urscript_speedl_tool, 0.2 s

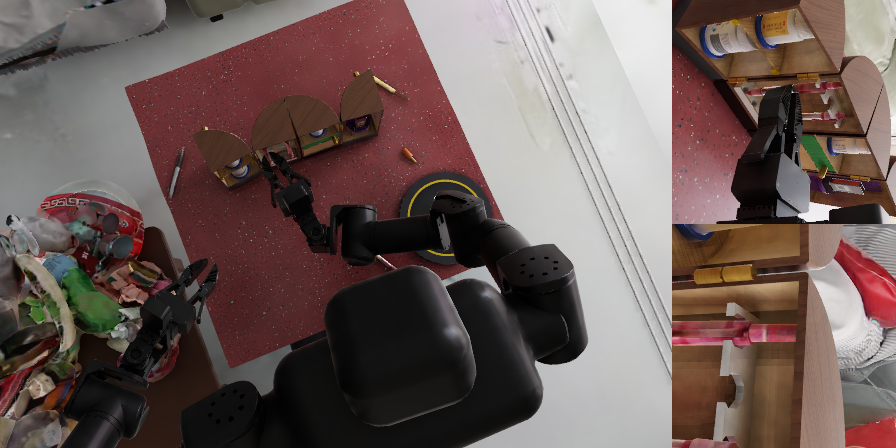R -157 1232 320, -52 22 83, 85 2 53, 9. L -271 1132 58, 43 47 77, 87 0 -49, 17. Camera 1349, 0 99 13, 100 0 0

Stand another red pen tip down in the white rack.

speedl(in_tool([0.002, 0.004, 0.008, -0.02, 0.13, -0.06]), a=5) # right
rq_move(237) # right
speedl(in_tool([0.000, 0.000, 0.000, 0.00, 0.00, 0.00]), a=5) # left
rq_move(209) # left
